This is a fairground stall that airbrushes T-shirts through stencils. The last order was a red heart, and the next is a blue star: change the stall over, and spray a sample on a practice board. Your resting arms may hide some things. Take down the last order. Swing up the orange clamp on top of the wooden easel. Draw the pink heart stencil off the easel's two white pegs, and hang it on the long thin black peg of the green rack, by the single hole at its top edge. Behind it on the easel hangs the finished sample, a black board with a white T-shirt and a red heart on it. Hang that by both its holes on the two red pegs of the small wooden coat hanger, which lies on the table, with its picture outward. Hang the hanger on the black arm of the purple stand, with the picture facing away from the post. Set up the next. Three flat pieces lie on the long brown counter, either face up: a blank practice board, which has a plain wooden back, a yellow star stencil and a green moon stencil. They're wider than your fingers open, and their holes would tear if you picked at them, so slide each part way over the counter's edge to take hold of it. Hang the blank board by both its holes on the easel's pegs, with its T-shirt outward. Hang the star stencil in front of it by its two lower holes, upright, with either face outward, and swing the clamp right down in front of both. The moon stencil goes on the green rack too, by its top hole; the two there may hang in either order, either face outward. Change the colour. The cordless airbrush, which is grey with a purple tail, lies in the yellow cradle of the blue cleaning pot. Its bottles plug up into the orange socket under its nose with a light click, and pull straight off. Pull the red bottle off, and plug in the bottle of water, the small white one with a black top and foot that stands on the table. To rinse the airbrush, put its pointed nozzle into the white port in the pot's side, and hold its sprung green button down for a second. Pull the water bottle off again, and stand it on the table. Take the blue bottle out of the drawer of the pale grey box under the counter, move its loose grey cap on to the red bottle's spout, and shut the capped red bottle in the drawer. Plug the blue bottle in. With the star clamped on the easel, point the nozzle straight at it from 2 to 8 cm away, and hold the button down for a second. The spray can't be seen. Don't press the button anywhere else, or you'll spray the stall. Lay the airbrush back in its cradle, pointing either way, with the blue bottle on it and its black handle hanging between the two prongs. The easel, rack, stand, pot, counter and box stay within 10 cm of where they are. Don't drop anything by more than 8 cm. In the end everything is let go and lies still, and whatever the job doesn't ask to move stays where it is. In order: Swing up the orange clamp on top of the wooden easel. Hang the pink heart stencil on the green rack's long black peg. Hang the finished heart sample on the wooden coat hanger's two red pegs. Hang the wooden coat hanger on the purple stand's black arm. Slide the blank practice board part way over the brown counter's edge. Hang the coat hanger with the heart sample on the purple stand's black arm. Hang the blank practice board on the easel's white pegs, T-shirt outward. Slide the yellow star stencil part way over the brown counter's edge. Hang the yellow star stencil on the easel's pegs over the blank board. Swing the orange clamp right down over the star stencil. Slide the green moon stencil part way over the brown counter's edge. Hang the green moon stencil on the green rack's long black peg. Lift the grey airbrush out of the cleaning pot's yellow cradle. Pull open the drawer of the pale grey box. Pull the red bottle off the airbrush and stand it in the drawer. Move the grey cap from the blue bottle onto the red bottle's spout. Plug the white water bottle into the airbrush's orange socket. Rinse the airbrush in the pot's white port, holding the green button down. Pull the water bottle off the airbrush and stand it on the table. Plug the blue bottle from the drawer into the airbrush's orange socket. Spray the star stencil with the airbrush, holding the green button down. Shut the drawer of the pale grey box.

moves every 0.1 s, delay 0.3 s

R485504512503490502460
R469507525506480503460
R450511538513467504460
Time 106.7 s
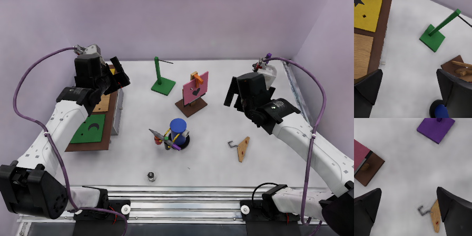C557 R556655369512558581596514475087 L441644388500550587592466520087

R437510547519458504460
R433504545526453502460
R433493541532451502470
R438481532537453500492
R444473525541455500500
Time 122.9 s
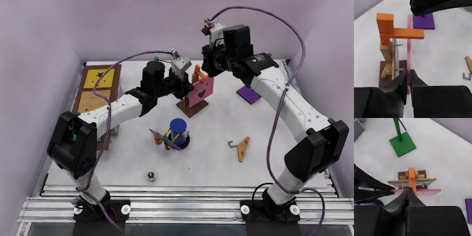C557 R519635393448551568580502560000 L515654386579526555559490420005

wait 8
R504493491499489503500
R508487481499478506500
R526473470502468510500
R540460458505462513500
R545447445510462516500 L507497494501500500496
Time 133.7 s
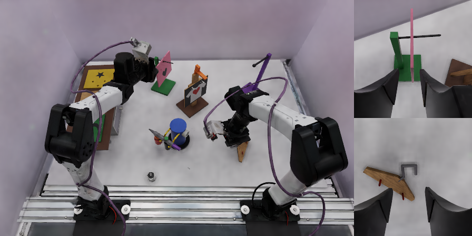C557 R554695347485599492467503594051 L474659417543527586590494457034

L501502499
L501505499
L501504500
L501503500
hold
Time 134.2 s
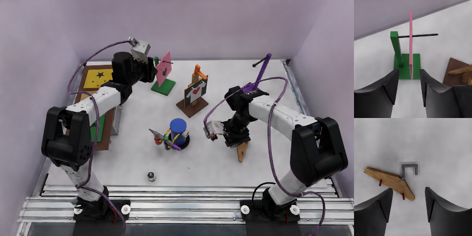C557 R554695347485599492467503594051 L473657415543527586590494457034

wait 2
R497507502501500501500
R495514504502500501500
R495521503
R494522502
R494517504
R493513505503500501500
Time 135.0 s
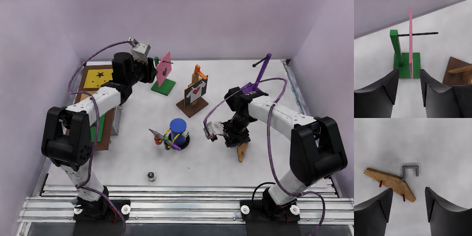C557 R555697346485598491467504594051 L473657415543527586590494457034

R492511504
R493509502
R494509502
R494508502
R495507502
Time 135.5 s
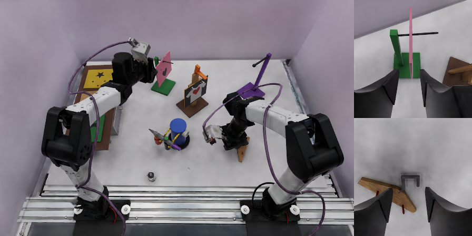C557 R554703346485598491467504594051 L473657415543528586590494457034

R495508501
R495508501
R495507501501500500500
R495505501
R495503502
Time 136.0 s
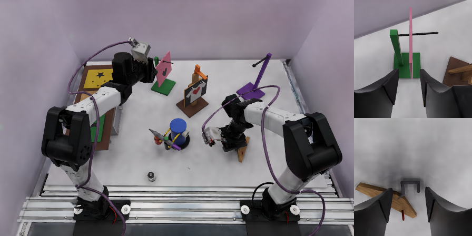C557 R554706346485598491468504595051 L473657415543528586590494457034

R495502502
R495502502
R496502502
R496502502
R496502502501499501460
R496502502501499501460
R496502501501499500460
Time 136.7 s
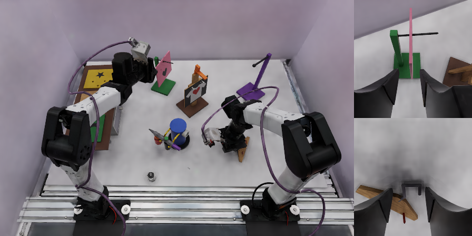C557 R554707346485598490468504595051 L473657415543527586590494457034

R496502500501500500472
R496502500500500500472
R497502499500500500472
R498502499
R498502499
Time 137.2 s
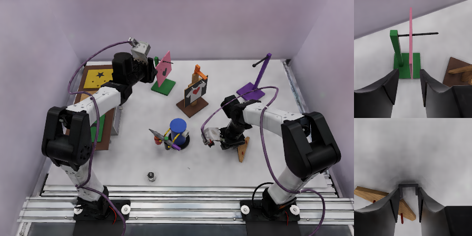C557 R553707346486599492468503595028 L473657415543527586590494457034

R498502499
R499502499
R499502499
R499502499
R499502499
R499502499
R499490498 L508504491500503501500
R500478497 L516508481500507502500
R500467498 L529513463500514503500
R500456500501501501490 L541508449502520503500
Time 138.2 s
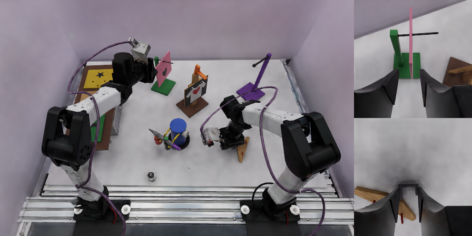C557 R553707346486599492468503595028 L473657415543527586590494457034

R498453514510504503490 L550496439506525502500
R495455524517507504490 L553484436510527500500
R491453538526512508490 L548479441511525499500
R486449553534517511490 L542483445510523499500
R483439564542521515490 L533488467508516499500
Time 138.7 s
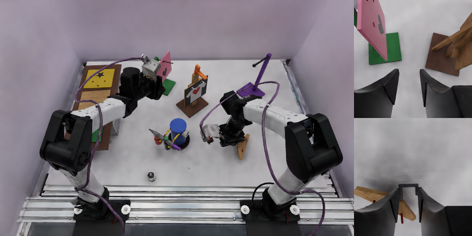C557 R552700347485599493468502595028 L484670398556536575581494442034

R482431567545523519490 L526491487507509499500
R484423562545524522490 L521494502505505499500
R486417558544525525490 L518500508502503499500
R489409552544524528490 L514504509
R490401547544523531490 L511499509501501500500
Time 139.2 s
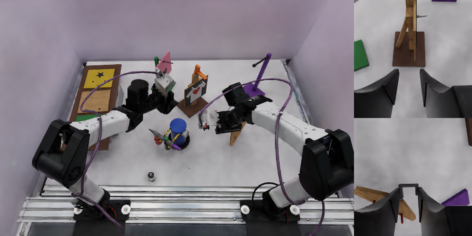C557 R545687361473592529487467593028 L497670382572531563566498425034

R494393538543522534490 L509488507503501499500
R496386531543521537490 L508482507504500498500
R501381521542519539490 L506481507504500498500
R505379512541518541490 L505483506504500498500
R510381503539515541490 L505483506504500498500
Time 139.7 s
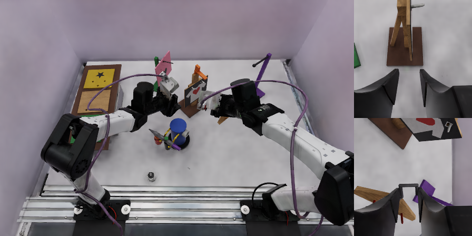C557 R539664375461561569520433571028 L500676383572535560565497424034

R514384495537513541490 L505484506504500498500
R516404493530510534490 L505485506504500498500
R516422492524509528490 L503489504
R515442495518507520490 L501495502
R514458496513507514490
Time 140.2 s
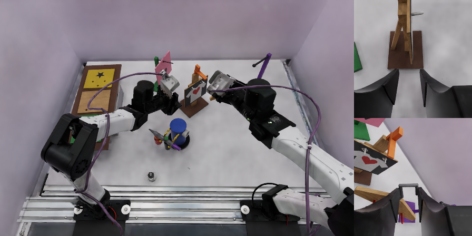C557 R537635378456516588556428541028 L501674383573533561565498424034

R514465497511506510490
R514466496510506508490
R514467496510506507490
R514468496509506507490
R512470496509505507490
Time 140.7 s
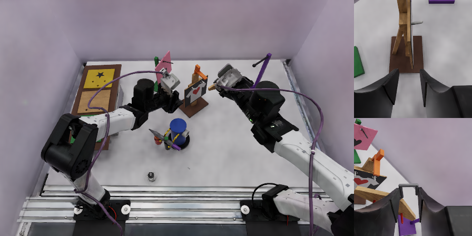C557 R537626377457501590567433532028 L501672384573531561564498424034

R509477497507503505490
R505486499504502503490
R502496501
R501501502
R500502502
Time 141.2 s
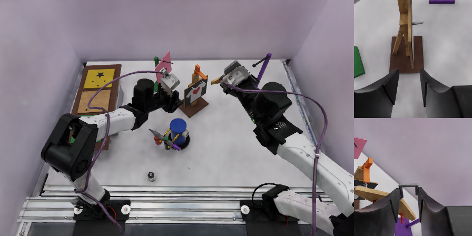C557 R540618376461491592572435524028 L501672384573531561565499424034

R500502502
R500502502
R499502502
R498501501
R498501501
R499502501
R499502501
R499503501
R499503501
R500502500
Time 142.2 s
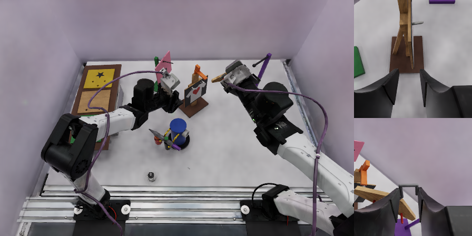C557 R540617376462489592573435523028 L501672384573531561565499424034

hold
hold
hold
hold
hold
L503502502
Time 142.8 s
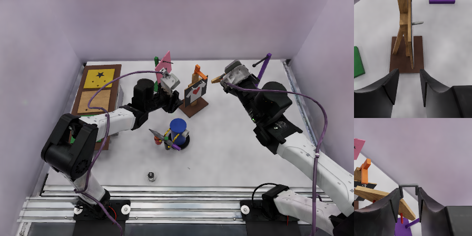C557 R540618376462491592572435524028 L501672384573531561565499424034

L506503504
L509504507
L512506509
L514506510
L514504511499500499500
L514502511
L513501511
L513502510
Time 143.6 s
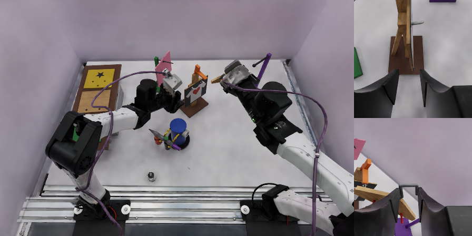C557 R540618376461491592572435524028 L503674386573532561565499424034

L512502509
L512502509
L512502509
L510501507
L507500505
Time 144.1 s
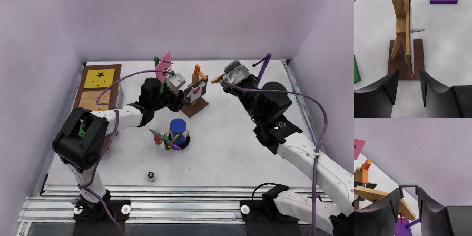C557 R540618376461491592572435524028 L506676388573532561564499424034

L506499504
L505498504
L505498504
L505498503
L505499503500500499466
L503501501499500500466
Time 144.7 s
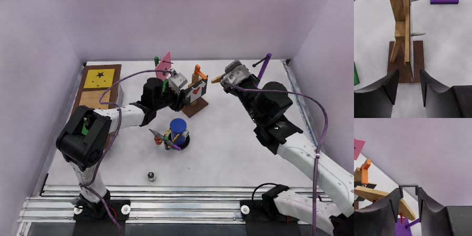C557 R540618376462490592572435524028 L508676389573532561565499424034

L502493499501500499478
L499484500502499499500
L499488496
L498492494501500500500
L499493492
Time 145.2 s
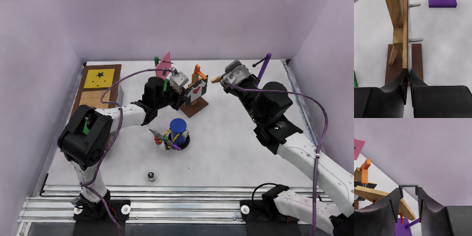C557 R540618376462490592572435524028 L509676390573531561564498423005

L500494490500500500496
L501494489
L503494488
L504495487
L506495486
L507496485
L508496483
L509496482
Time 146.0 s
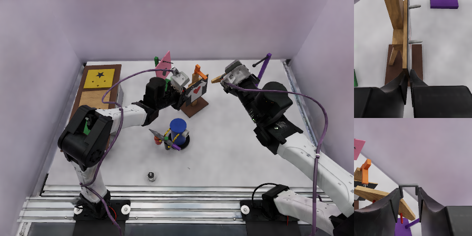C557 R540618376462490592572435524028 L510675390572531563566498425005

L510496481499503500496
L508497482499503500496
L505497484499503500496
L502498486499503500496
L501498488499503500496
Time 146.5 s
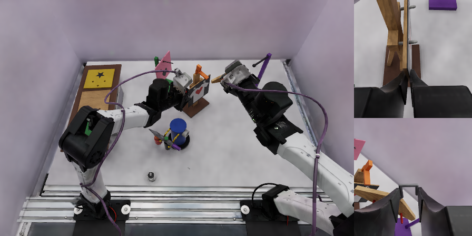C557 R540618376462490592572435524028 L513675388571531563567498426005

L501498488499503501496
L501498488499503501496
L500498488
L498498492
L496497497
L497498501
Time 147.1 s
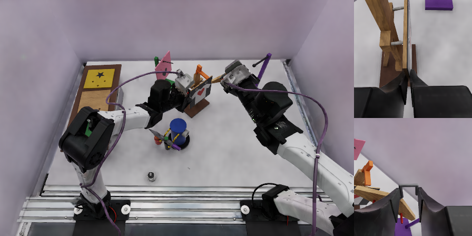C557 R540618376462490592572435524028 L514675386572531562566498425005

L497500502
L498501502
L499501502
hold
hold
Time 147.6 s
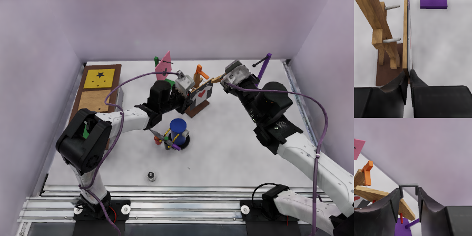C557 R540618376462490592572435524028 L515674384573532560564497423005

hold
L506499495501499499496
L513497489502498499496
L520493483501499499496
L526486479501500498496
L526471475500506498496
L522462472498511499496
L519449464494518500496
L521436455492524500496
L519430445490528499496
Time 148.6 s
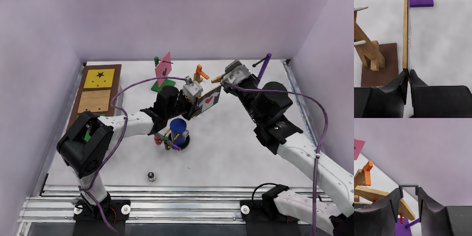C557 R540618376462490592572435524028 L521674375576534556560498420005

L515432438488528500496
L510452448488523501496
L507470462489517503496
L506487480491510503496
L505495494494505503496
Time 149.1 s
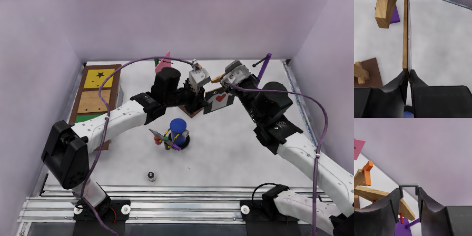C557 R540618376462490592572435524028 L527648361588534533538491408005

L507498504496503502496
L508500511497501502496
L510503514497501502496
L511503513
L510502512
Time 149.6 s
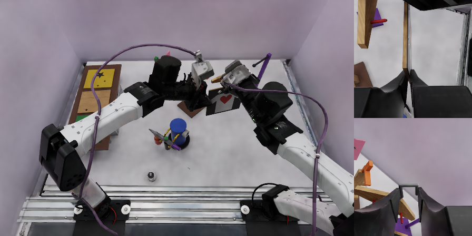C557 R540618376462490592572435524028 L528640354591536522529486405005

L510501513
L509498511499500500496
L508496511
L505498508
L504500507
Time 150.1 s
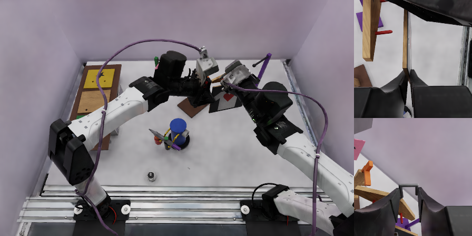C557 R540618376462490592572435524028 L531639357590538521528485405005

L504500506
L504500506
L504501506
L504500506
L504501506
L504501506
L502501505
L501501503
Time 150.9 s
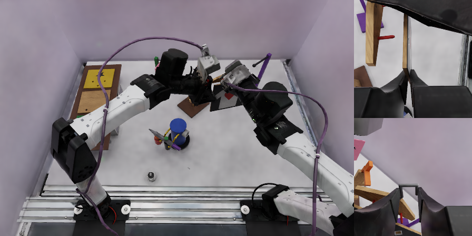C557 R540618376462490592572435523028 L532639358590538521528484405005

hold
hold
hold
hold
L500500501
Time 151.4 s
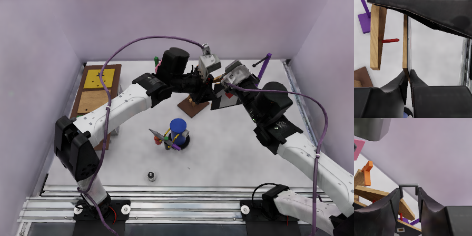C557 R540618376462490592572435523028 L532639359590538521528484405005

L500500502
L501501503
L500502504
L500502505
L499502505
L499501506
L498501505
L498501506
L498501506
